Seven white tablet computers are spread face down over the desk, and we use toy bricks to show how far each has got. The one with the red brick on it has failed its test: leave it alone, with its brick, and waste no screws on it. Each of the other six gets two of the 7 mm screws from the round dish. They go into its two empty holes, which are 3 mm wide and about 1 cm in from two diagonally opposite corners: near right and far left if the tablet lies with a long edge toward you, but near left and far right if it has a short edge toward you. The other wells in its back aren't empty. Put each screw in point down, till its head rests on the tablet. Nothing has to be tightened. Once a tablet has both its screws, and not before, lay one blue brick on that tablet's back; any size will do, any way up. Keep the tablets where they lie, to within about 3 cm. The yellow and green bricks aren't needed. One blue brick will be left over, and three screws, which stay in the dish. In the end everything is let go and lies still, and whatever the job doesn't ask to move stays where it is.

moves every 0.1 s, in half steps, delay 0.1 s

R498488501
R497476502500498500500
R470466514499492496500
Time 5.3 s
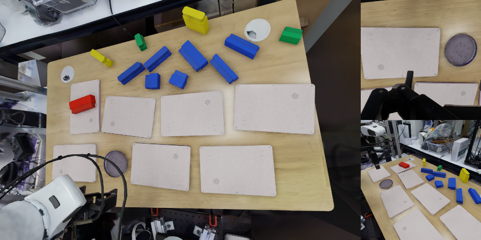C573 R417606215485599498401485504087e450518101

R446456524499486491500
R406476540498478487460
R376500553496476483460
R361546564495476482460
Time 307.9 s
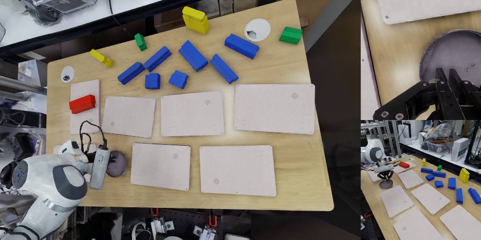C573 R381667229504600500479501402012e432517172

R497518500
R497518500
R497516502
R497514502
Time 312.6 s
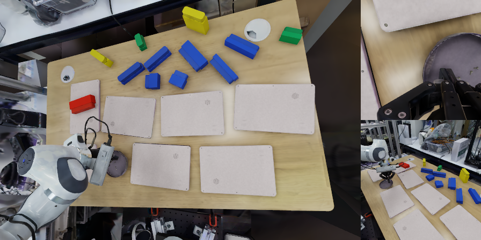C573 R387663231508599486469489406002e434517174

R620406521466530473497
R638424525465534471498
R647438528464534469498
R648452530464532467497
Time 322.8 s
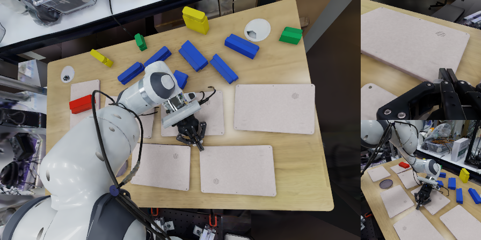C573 R477668242540539417412493454013e447557214

R499492506
R499492506503500500524
R497490507503500500519
R497490507503500500516
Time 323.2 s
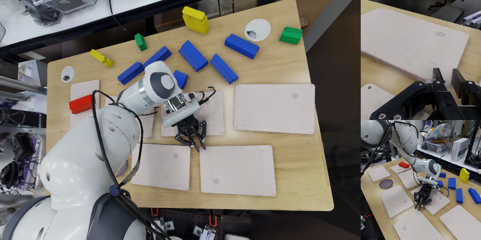C573 R477668242540539417412493454030e447557214

R497490507503500500507
R497490507
R499492506
R498492504
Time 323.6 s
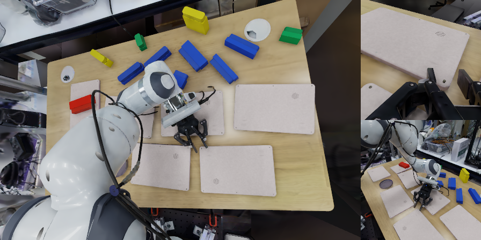C573 R477668242540539417412493454037e447557214

R498492501
R498492501
R499492498
R499494498
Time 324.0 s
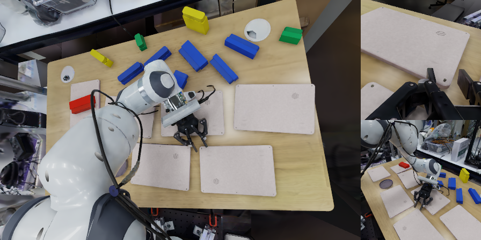C573 R477668243540540418412493453037e447556214

R498494497
R499496496
R499498496
R501500494
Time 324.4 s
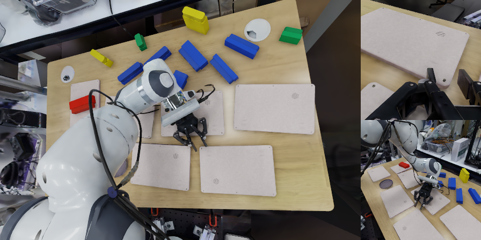C573 R477667243540540418412493453037e447556214

R501500494
R499500496
hold
hold
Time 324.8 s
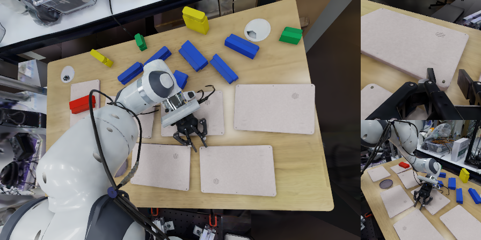C573 R477667242540540418412493453037e447556214

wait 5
R500498500
R500494500
R500496493
R500498486
R500500486
R498502484500500500463
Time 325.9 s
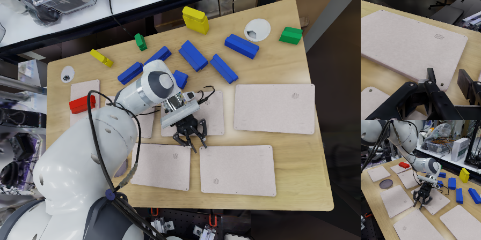C573 R477666241540539417412493454035e447554213

R498504484503500500463
R498504487503500500466
R499506491503500500476
R499508496503502500487
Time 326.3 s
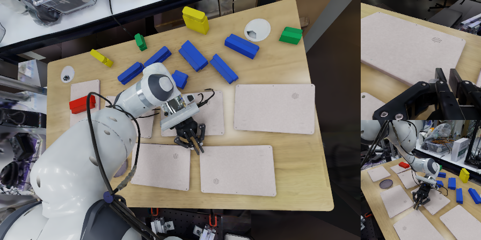C573 R477666239540538417412492453002e447553213

R500510500
R500512503
R500512503
R500514503
R500514503
R498514504
R498514504
R498514504
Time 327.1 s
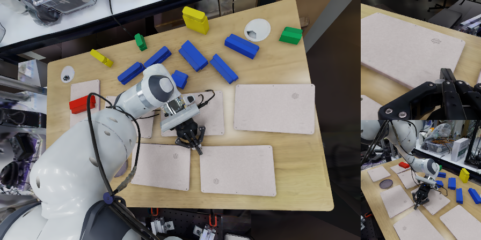C573 R477666238540539417412492454000e447553213

R500512503
R498510501
R498508501
R498506501
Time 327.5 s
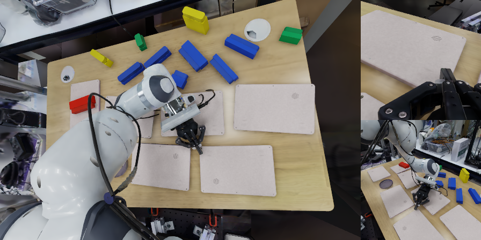C573 R477667239540540417411493454000e447553213

R498506501
R500504500
R500504500
hold
hold
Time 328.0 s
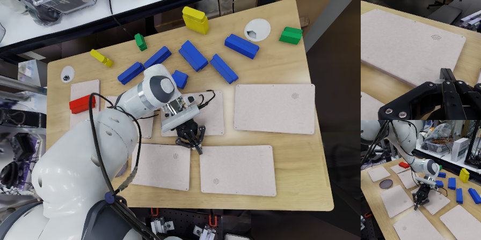C573 R477668238539540417411492454000e447553213

hold
hold
R501500504
R501500504
R501500504
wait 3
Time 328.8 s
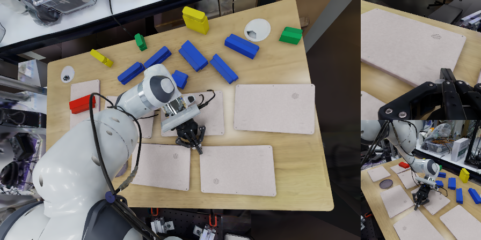C573 R477668239539540417411493454000e447554213

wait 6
R501498502
hold
R501498502
R501498502
R502498503
R502498503
R502496503
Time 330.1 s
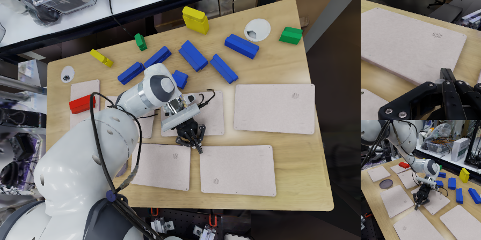C573 R477668239539540417411493454000e447554213

R502496503
R502496503
R502498503
hold
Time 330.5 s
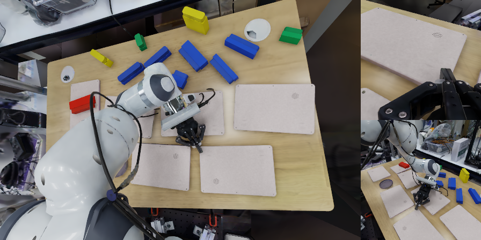C573 R477668240539540417411493454000e447555213

R503494500
R502492499
R502490503500498500536
R502488506500498500536
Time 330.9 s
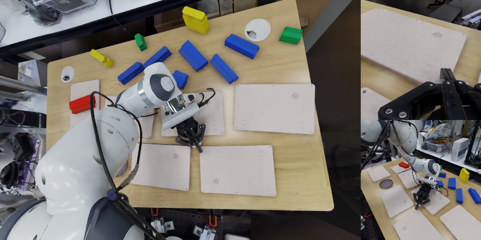C573 R477668240539540417411493454008e447555213

R503488505500498500533
R502486503498498501524
R503488500498498501514
R502490499498498501505
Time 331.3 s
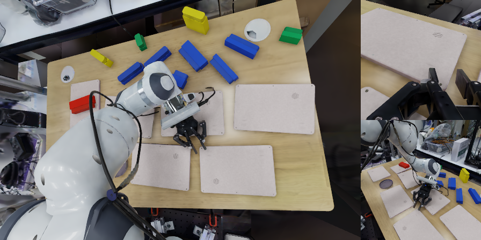C573 R477667241539540417411493454037e447555213

R502490499
R502490499
R502492499
R503492500
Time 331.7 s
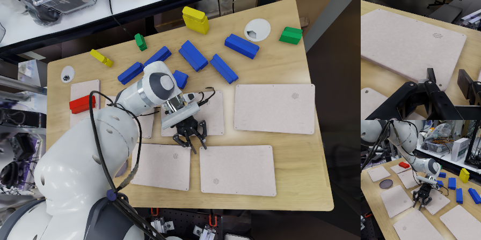C573 R477667241539540417411493454037e447555213

R503494500
R503494500
R503494500
R502496499
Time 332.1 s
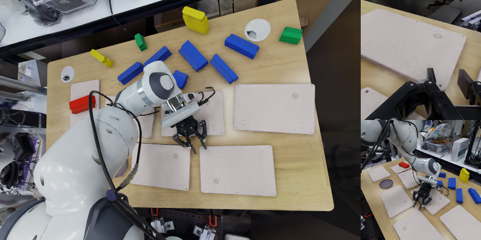C573 R477667241539540417411492454037e447554213

R502496499
hold
hold
R502500496
R502500496
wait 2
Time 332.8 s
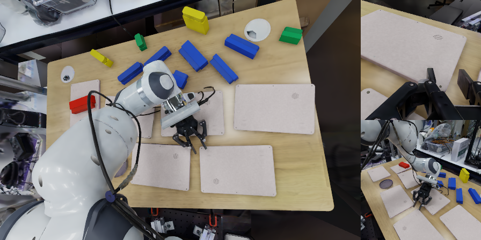C573 R477666241540540417412492454037e447554213

hold
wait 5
R500490500
R498478501504502499500
R479460495512506499500
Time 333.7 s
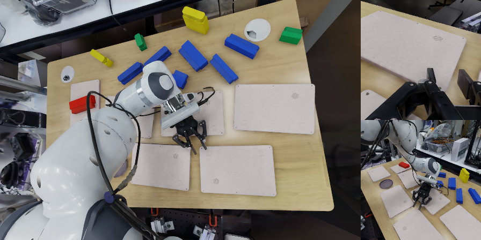C573 R477665241540540417412493454037e447552212

R460444489522508499500
R415442477533516499500
R374448464543522502500
R339458452547526501500
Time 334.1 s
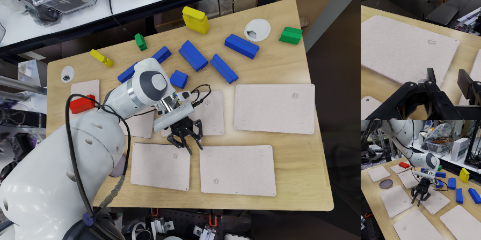C573 R466657240536551422409499458037e445541204

R322466445547528501500
R315478439546528502500
R314486438546530502500
R318494440543532502500
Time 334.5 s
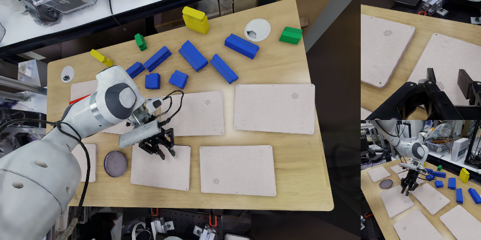C573 R442654234528566431406505467037e441529193

R319496442541534503500
R320500446539536507500
R321504450539536507500
R325510452537538508500
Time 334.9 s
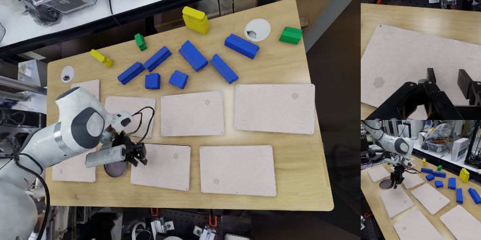C573 R415654226517580442402508482037e437521181

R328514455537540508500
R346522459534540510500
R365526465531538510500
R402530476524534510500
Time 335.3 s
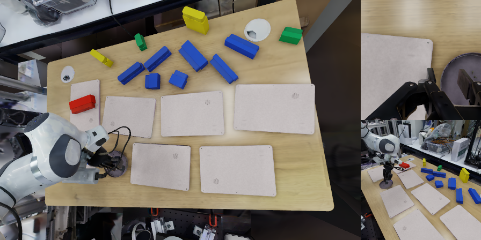C573 R390658219505590456400505498037e433517173

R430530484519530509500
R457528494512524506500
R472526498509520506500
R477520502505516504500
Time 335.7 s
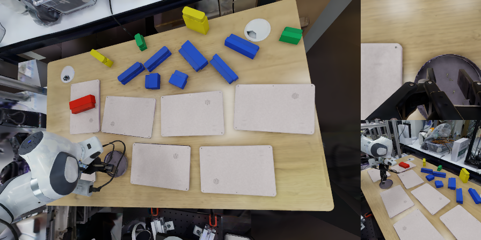C573 R384663217499593464400502507037e432516171

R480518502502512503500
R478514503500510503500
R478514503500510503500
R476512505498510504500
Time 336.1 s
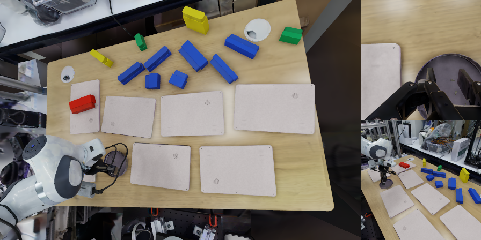C573 R384664216498594466400501509037e432516171

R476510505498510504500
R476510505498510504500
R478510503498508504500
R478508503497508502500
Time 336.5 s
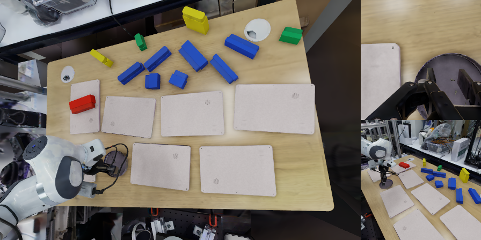C573 R384665216497594466401501510037e431517171

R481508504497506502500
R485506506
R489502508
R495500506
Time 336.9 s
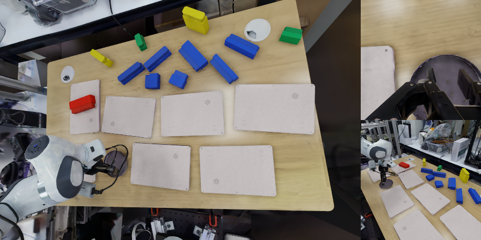C573 R381666216496594465401500513037e431517172

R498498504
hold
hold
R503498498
